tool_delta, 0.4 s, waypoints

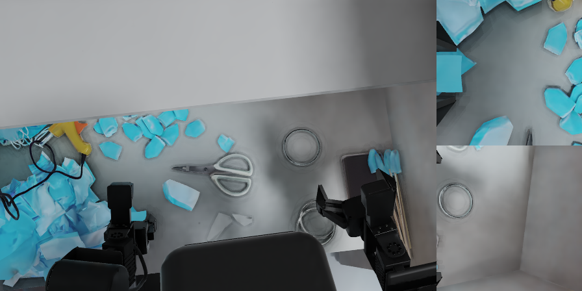R 248 1044 127, -19 60 78, 96 -4 26, 107. L -180 1188 47, -1 93 38, 100 0 2, 52. Camera 1208, 0 98 18, 100 0 0

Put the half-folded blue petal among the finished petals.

L498501500500500500501
